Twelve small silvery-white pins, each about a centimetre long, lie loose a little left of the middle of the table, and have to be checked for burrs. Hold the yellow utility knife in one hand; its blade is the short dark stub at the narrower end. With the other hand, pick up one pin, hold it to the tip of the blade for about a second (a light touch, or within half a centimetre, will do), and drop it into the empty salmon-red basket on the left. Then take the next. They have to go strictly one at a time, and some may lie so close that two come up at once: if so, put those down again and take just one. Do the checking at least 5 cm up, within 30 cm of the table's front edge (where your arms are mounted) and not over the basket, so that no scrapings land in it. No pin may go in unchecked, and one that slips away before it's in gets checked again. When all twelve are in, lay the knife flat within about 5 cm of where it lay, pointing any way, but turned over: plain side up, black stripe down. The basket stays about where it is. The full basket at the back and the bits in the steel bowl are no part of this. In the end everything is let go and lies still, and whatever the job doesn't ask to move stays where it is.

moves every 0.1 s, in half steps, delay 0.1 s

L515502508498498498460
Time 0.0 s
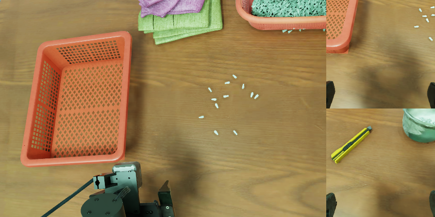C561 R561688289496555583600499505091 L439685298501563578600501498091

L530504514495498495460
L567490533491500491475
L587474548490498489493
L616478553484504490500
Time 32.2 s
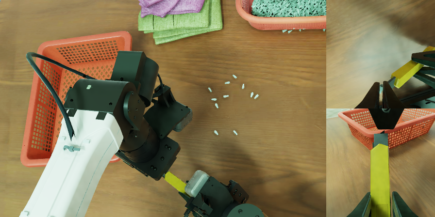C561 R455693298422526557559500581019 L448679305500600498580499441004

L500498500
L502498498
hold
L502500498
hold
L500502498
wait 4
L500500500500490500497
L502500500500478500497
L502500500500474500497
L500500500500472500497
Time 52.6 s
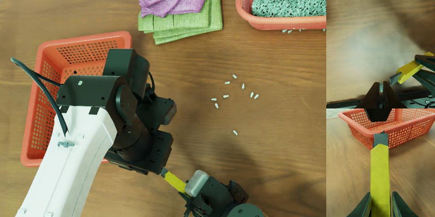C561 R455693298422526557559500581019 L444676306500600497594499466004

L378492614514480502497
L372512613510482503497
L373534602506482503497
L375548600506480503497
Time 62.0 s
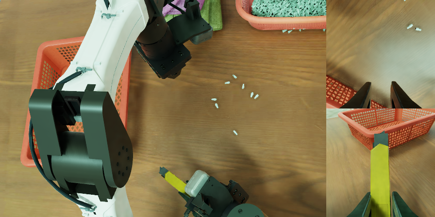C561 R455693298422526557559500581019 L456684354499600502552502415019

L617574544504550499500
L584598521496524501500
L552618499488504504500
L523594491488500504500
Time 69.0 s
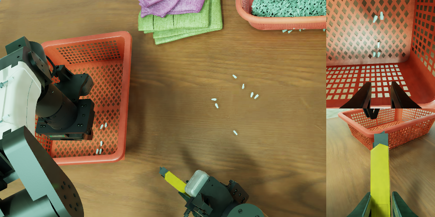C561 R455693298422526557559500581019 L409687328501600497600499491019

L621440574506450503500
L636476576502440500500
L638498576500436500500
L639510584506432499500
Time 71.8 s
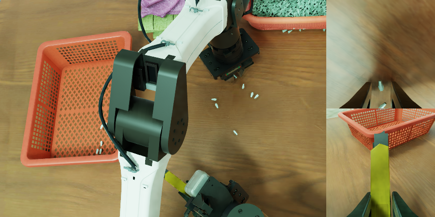C561 R455693298422526557559500581019 L481710361500600497589501546019

L496498503502498502481
L498498502502498502495
hold
hold
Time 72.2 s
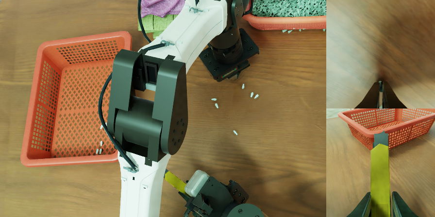C561 R455693298422526557559500581019 L480710361500600498589501546004

hold
L495448507508498499497
L494398513514496496497
L468382476508518499497
L448376447506540499497
L432386419506566499497
L428402405504584501497
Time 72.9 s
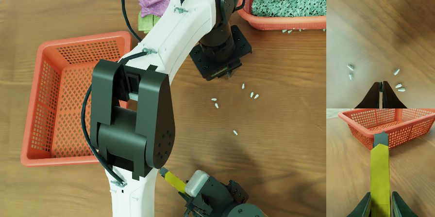C561 R455693298422526557559500581019 L476696354500600499593500538004

L431414396502596502497
L435420392502602500497
L432430388504604499497
L432436388504606499497
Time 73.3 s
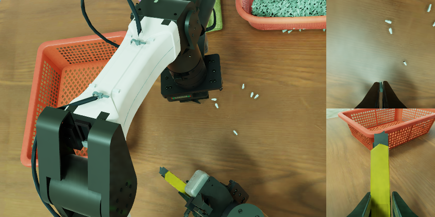C561 R455693298422526557559500581019 L465683335500600498600500495004

L432448384504598499497
L432456384504588499497
L437474394502562500497
L445486409502538500497
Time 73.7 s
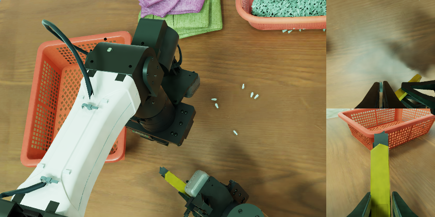C561 R455693298422526557559500581019 L453676314500600500589500454004

L462500447504522499497
L477508477508514499497
L493516493500512500497
L504520497494512501497
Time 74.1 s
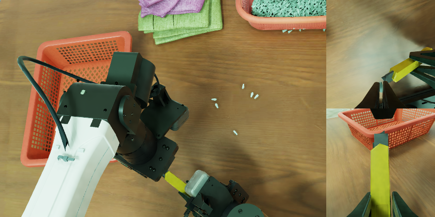C561 R455693298422526557559500581019 L448677305500600502583501444004

L506514499494510501497
L504508501494508501497
L504502501496506501497
L504500501498506500497
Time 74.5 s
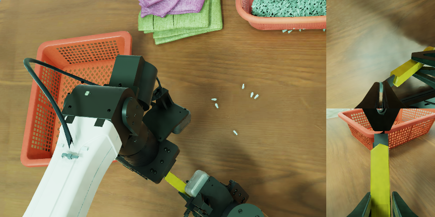C561 R455693298422526557559500581019 L447679304500600500582500443004

L504498501
hold
hold
hold
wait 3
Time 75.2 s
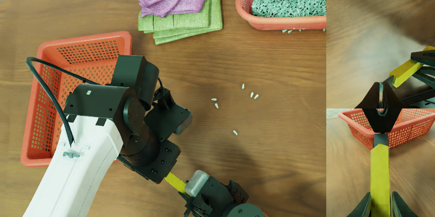C561 R455693298422526557559500581019 L448679304500600500581500441004

L500496502
L500496502
L501496504
L501496504
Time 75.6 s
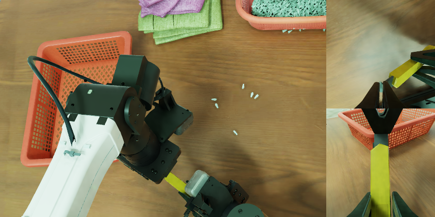C561 R455693298422526557559500581019 L448679304500600499580500440004

L501496504
L501496504
L501496504
L501494504
L500494502
L501494504
L501494506
L501494506
L501494504
L501494504
L501494506502486500497
L501494506502472500497
L501494506502466500497
L501494506502464500497
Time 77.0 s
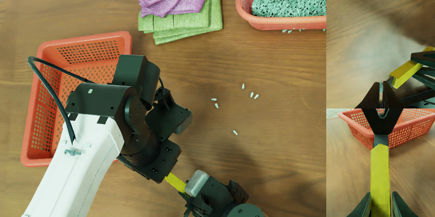C561 R455693298422526557559500581019 L448680304499600499583500444004

L501494506502464500497
L501494506502464500497
L480468517504470499497
L457444528506476499497
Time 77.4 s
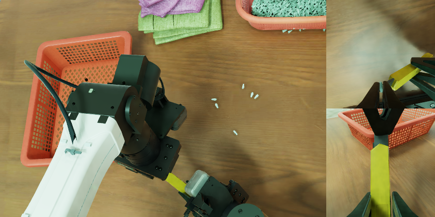C561 R455693298422526557559500581019 L448679304499600498590500457004

L418448566514474498497
L390468594516474500497
L370502595508474501497
L364520596506478501497
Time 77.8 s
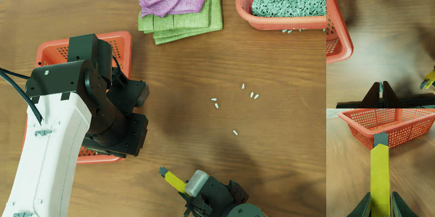C561 R455693298422526557559500581019 L434674314499600502597501474004

L365542587504478501497
L368558583504476501497
L398582548498484498497
L424598519491492495497
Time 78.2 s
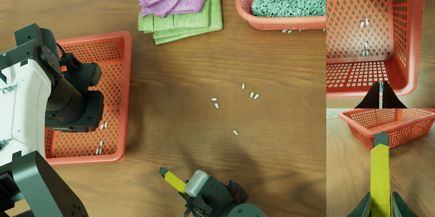C561 R455693298422526557559500581019 L412683329499600503599502489004

L456578502491498495517
L477560493493500495517
L498486500502504500512
L510424511510506503500
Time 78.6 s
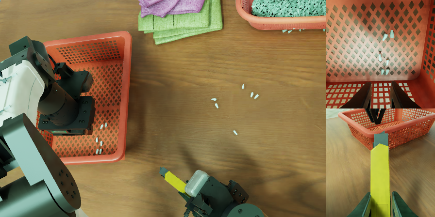C561 R455693298422526557559500581019 L405695331500600500600500490019

L538388513512490502500
L560364522519474505500
L604400504513460504500
L629444486504452501500
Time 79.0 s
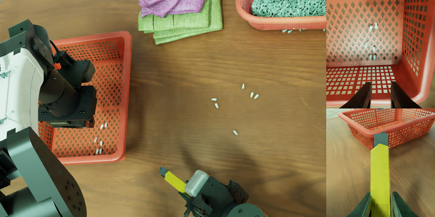C561 R455693298422526557559500581019 L413682331500600499600500491019

L644480490504446497500
L643500498508440497500
L641528497502436498500
L641546495496434499500
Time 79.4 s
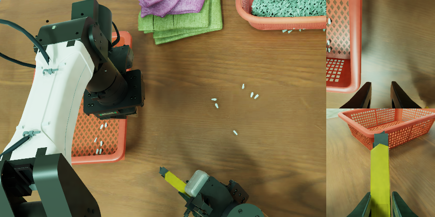C561 R455693298422526557559500581019 L438679331500600501600500507019

L636560487494434499500
L632574488494432499500
L621588483494442499500
L613594486494450501500
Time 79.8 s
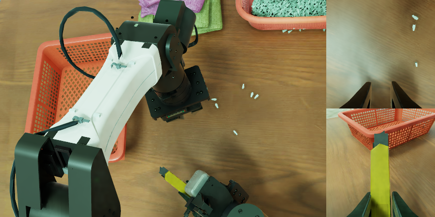C561 R455693298422526557559500581019 L463687332500600502596499529019

L582604483492464503500
L556608482490472503500
L522586481491484505500
L504562485492492503500
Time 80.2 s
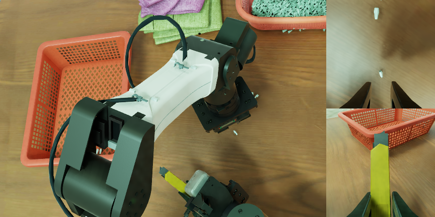C561 R455693298422526557559500581019 L478704331500600500592500540019

L496536488496496503500
L497526490
L495516491
L495510493498496500500
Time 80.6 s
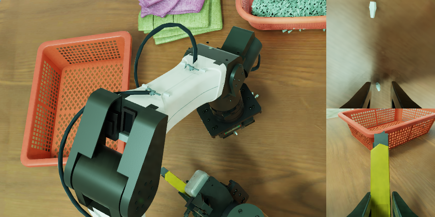C561 R455693298422526557559500581019 L479709331500600500591500541019

L495506493
L495506493
L495506493
L495506493
L495506493
L495506493
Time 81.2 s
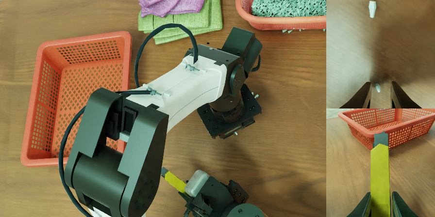C561 R455693298422526557559500581019 L479709330500600500591500541019

L497504494
hold
hold
hold
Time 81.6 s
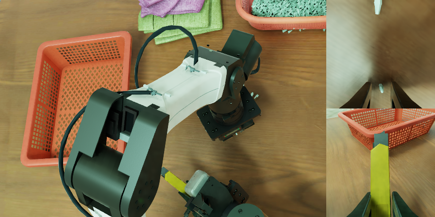C561 R455693298422526557559500581019 L478710330499600499591501542019

L500500500500498500481
L500500500500498500481
L500500500500500500495
hold
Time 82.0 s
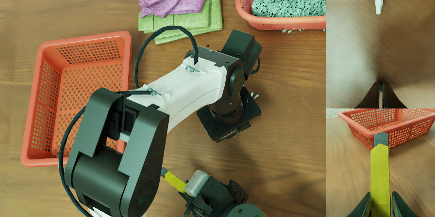C561 R455693298422526557559500581019 L478710330499600499590501543004

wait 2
L496456515506498497497
L492414527511494494497
L484382518513524494497
L478358519519554491497
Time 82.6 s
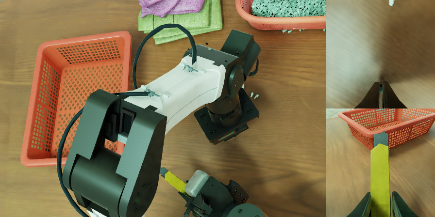C561 R455693298422526557559500581019 L477706328498600496590504543004

L455376482511584494497
L437400454504602497497
L425412442502612500497
L421420436502618500497
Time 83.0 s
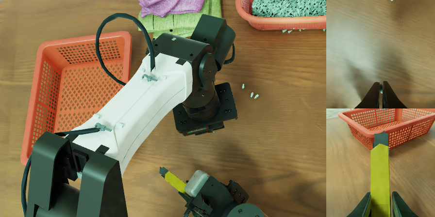C561 R455693298422526557559500581019 L469688323499600498600501509004

L421428438504618497497
L418434435506616497497
L424458436504584497497
L433476441504556499497
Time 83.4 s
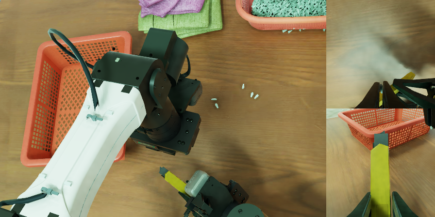C561 R455693298422526557559500581019 L455677311499600499591500459004

L457496466506532499497
L474506487510520499497
L494516497502516500497
L504522499494514501497
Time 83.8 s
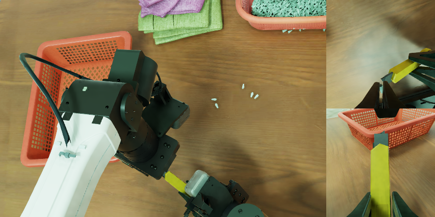C561 R455693298422526557559500581019 L448676305500600501583501445004

L504516497494510501497
L502510500496508501497
L502502500498506500497
hold
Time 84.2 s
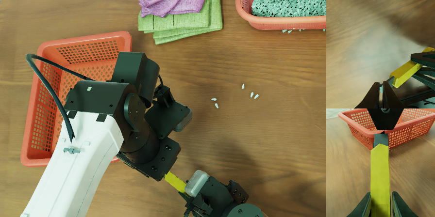C561 R455693298422526557559500581019 L448679305500600499582500442004

hold
hold
hold
hold
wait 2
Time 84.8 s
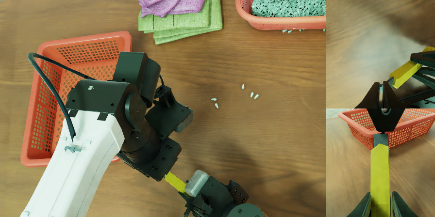C561 R455693298422526557559500581019 L448679305499600498581500441004

hold
L500498502502488500497
L500498502502474500497
L500498502502468500497
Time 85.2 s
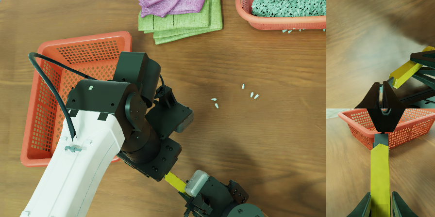C561 R455693298422526557559500581019 L448679305499600498581500442004

L500498502502464500497
L500498502502464500497
L500498502502464500497
L478474513504470499497
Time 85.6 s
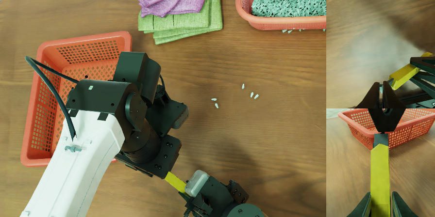C561 R455693298422526557559500581019 L448679305499600498589500454004

L455448526506476499497
L419450568512474498497
L391468602516474500497
L371504607508474501497
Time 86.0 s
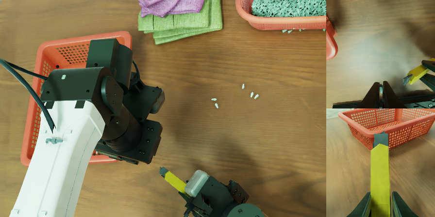C561 R455693298422526557559500581019 L440673311500600501595501469004

L363522604504476501497
L366542595502476502497
L367556593504476501497
L394576563500484500497
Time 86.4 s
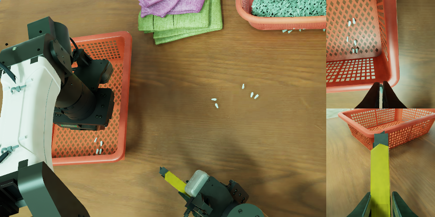C561 R455693298422526557559500581019 L418680328499600502599501485004

L418592534494490497497
L451576509494498497517
L469558496495500497517
L494482501502502502512
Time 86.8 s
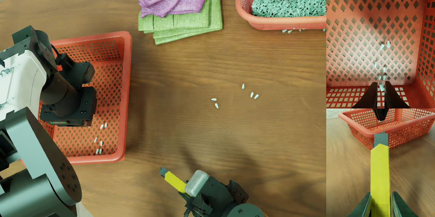C561 R455693298422526557559500581019 L406694336499600500600501490013

L511422509508504503500
L543386520513500504500
L568362537523496507500
L606380540525494507500
